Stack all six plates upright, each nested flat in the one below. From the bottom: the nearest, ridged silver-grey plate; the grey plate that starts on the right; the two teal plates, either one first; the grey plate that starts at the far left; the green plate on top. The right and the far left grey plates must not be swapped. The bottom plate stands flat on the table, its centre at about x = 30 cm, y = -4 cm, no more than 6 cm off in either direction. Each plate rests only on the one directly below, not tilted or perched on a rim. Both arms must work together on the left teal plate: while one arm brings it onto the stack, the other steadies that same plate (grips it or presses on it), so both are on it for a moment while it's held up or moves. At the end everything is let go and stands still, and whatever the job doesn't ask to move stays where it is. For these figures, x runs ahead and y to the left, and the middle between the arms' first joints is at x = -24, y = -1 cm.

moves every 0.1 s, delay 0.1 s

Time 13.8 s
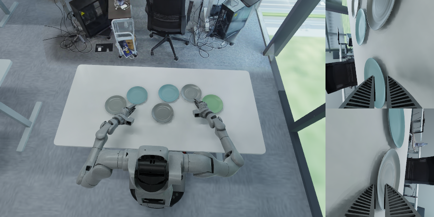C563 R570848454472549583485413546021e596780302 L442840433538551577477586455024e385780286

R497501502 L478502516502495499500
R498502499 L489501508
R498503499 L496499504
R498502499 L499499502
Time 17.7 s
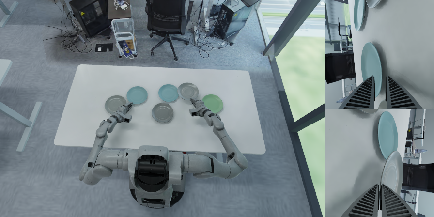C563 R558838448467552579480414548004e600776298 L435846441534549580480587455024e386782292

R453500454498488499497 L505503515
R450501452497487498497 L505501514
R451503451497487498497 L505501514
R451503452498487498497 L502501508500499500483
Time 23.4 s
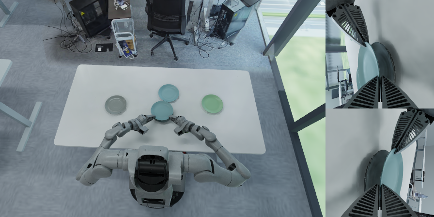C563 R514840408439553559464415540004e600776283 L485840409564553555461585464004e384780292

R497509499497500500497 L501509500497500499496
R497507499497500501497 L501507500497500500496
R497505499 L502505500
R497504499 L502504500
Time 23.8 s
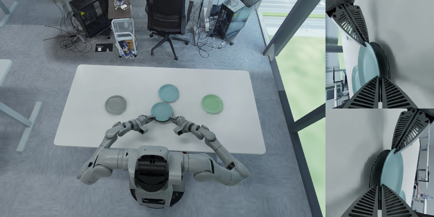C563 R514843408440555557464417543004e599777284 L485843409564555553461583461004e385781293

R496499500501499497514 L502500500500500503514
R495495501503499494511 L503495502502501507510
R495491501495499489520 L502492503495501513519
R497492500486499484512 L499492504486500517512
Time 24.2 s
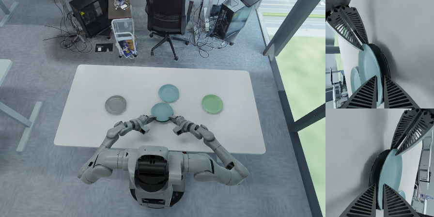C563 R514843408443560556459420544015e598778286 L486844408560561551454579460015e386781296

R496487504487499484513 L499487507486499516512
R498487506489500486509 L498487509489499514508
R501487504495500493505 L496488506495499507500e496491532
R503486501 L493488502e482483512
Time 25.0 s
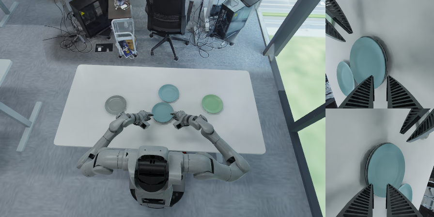C563 R521834410455573552451432554029e600776294 L476835407544577546444564447029e381776304

R510507560510507509496 L435509491505490496500e474460447
R509504567511508509500 L432512492504490497500
R507505562510507509495 L433515492503489496496
R506507556509506509500 L433514494504489496500
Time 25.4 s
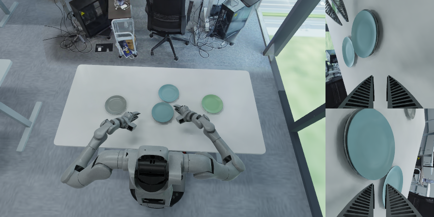C563 R526838432453559566465419547025e595782296 L449833410541568561457573447028e372764284

R503506540507504506500 L433514496505489495500
R501504527504503504500 L432514497505488495500
R498502512502501502500 L430515498505488496500
R497501503 L430514500506488496500
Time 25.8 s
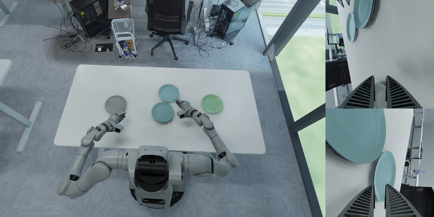C563 R529840447453549574474413542024e588786302 L422835412535559573471581449025e373759271

R496501499 L435514501505489496500
R497501499 L441513501505490497500
R497501499 L457509501504493498500
L470506501502495499500
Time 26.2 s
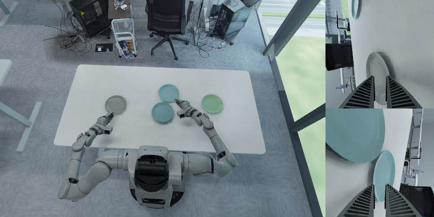C563 R529840447453549574474413541024e588786303 L399839414528551582482586452025e374760267

L484503501
L492501500
L496501500
L497501500
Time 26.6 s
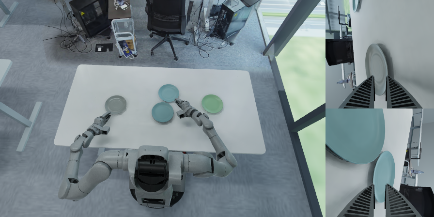C563 R528840447453549574474413541024e588787303 L394840414526550583484587453025e375760267

L497501500
L497501500
L498501500
hold
hold
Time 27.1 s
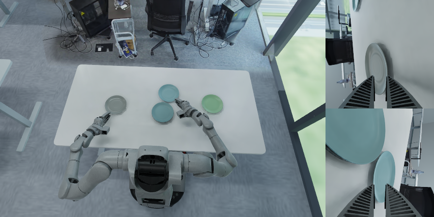C563 R528840447453549574474413541024e587787303 L393840414526550583484587453025e375760267

R499507502
R498513504
R495515509
R493515512
R492508514
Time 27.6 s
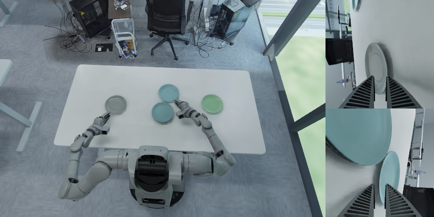C563 R527847449453549573473413542024e585788305 L393840414525550583484587453025e375760267

R492502515
R491499514
R492498513
R495498508500500501485
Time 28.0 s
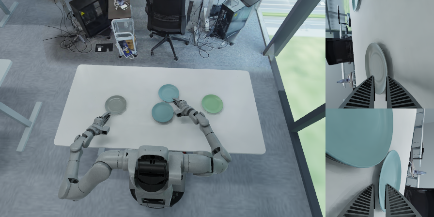C563 R524849454453549573474413541023e581789310 L393840414525550583484587453025e375760267

R499499503500500501485
R500501500500500500487
R500502499
hold
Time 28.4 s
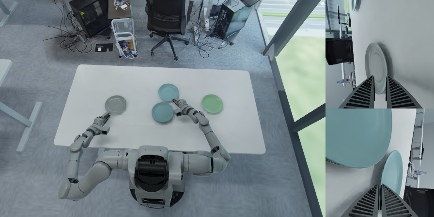C563 R523849455453549573474413542004e580789312 L393840414525550583484587453025e375760267

hold
R501494500
R501488500
R501478498499501500497
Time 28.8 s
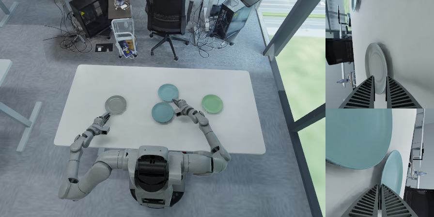C563 R523848455453549573473413541003e580789311 L393840414525550583484587453025e375760267

R501471496
R499477493
R500487490499500500497
R501494493
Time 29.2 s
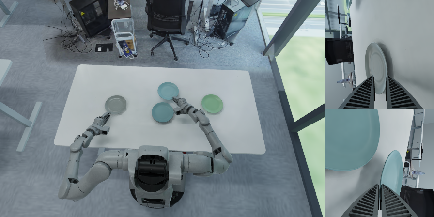C563 R522840452453550572473414542003e583788309 L393840414525550583484587453025e375760267

R502496499
R502498501
R502497501
R503497501
R503498501
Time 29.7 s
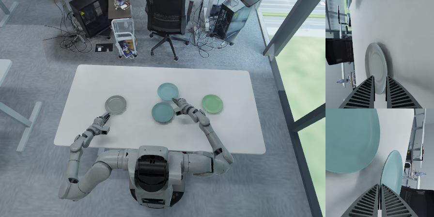C563 R522839451453551572473414543003e584788308 L393840414525550583484587453025e375760267

R502499501
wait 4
R498498492500499499497 L500506502
R497496484500498499497 L500513505
R494496465498495498497 L500516510
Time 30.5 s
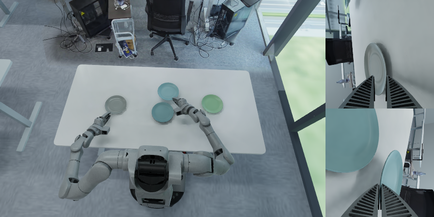C563 R522838450453551572473414543003e585787306 L393842415525550583484587453025e375761268

R492496450497493498497 L501516513
R489498437497491498497 L501509516
R488501430496490497497 L501502517
R488507431496491497497 L501500516
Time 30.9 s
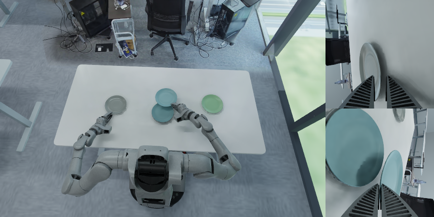C563 R518834431447553566467415542003e592784296 L395848419526550583485587453025e375764273

R488511437496491497497 L501501514
R491516454497494498497 L500501508500500500482
R494518469498496499497 L499500503500500500482
R498519483 L499502499500500500487
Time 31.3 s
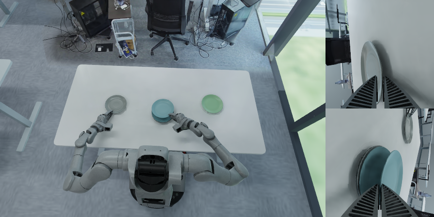C563 R514838411443557559461418542003e598778285 L395848424525549583485587453009e375766277

R498519491 L500503498500500500495
R498511495499499498514 L500502499
R496500499498499498511
R496493501493499492520 L500495499
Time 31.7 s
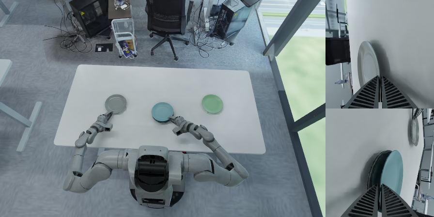C563 R514842408443559557459419543009e598778285 L395849423525549583485587453003e375766277

R497492501488499487513 L501489500
R497488505488499486513 L504480499499500500497
R498488506489500486508 L506474498498500500497
R501487504495500492500 L510481497
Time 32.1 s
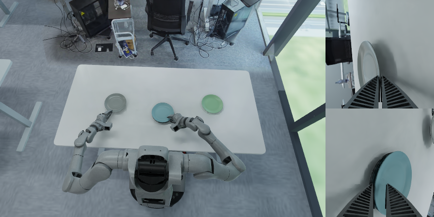C563 R514842406455578544446437556027e596780294 L396843423525550583484586452003e375765275

R503487501 L512490496498501500497
R517491490502503501500 L508496497
R525491482503506502500 L502498499
R540500484503508502500
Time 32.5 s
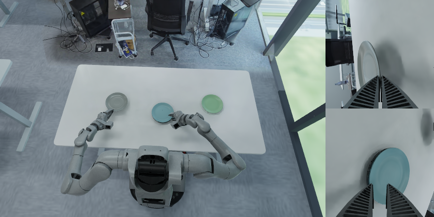C563 R518835406458578546447438557029e598778295 L399839423525552582484586451003e375763273

R552506492504510503500e525467455
R560511497504511503500e516472456
R562516498503511502500
R560516498502511503500
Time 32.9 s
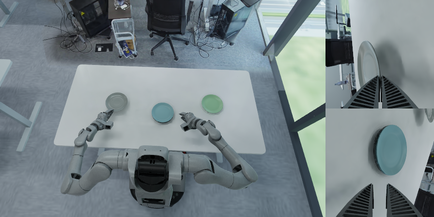C563 R540832408463571560458429557029e605768279 L399839422525552582484585451003e375763273

R560513502504512504500
R561513505505512504496
R562513506504512503500
R562511508505512503500
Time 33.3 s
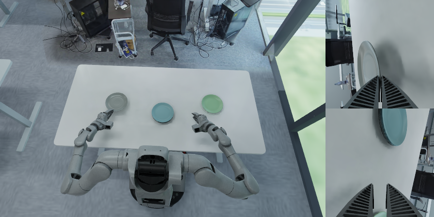C563 R565834411471563572472423557027e602767267 L399839422525552582484585451003e374763273

R562510509506512503500e486512488
R562511510506512504500e486514493
R562509512506512504500
R556507513506511503500
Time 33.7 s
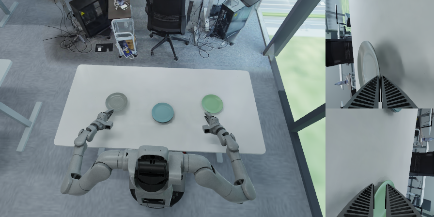C563 R590838414481555581485417553025e598771263 L399839422525552582484585451003e374763273

R549506512505510503500
R533506508504506502500
R520505505502504502500
R507504502
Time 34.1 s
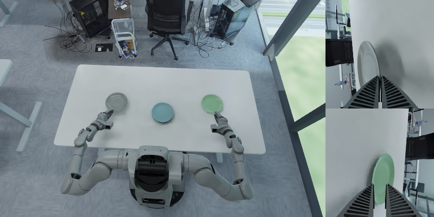C563 R608839417490549587494413549025e596774265 L399839422525552582484585451003e374763273

R500503500
R497503499
R497503499
R497503499
R497503499
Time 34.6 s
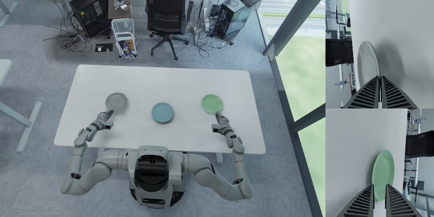C563 R610840418491549587495413548025e596774266 L399839422525552582484585451003e374763273

R498502500
hold
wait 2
R499507502 L509499500500501500497
R498514505 L517498499500503500497
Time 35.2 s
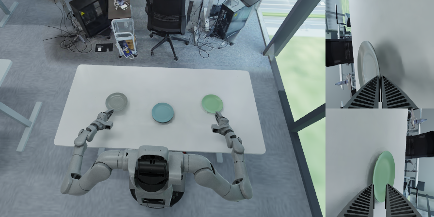C563 R609841418490549587496413549025e596775266 L399839422526552582484586451003e374763273

R499516510 L536496496499506501497
R500515514 L550495494499509502497
R501508516 L561493494499511501497
R501501518 L565493494498512501497
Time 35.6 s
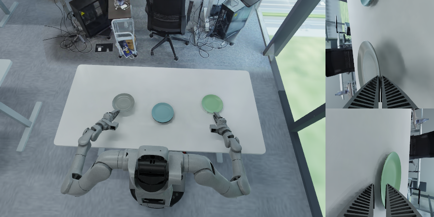C563 R608848421490549586496413549025e595777271 L415837420533553578479585452003e375764274

R499499517 L567492496499513502497
R500500516 L567491497499512502497
R502500509500500499483 L566493497499512502497
R503499504501500499483 L566493498500512502497
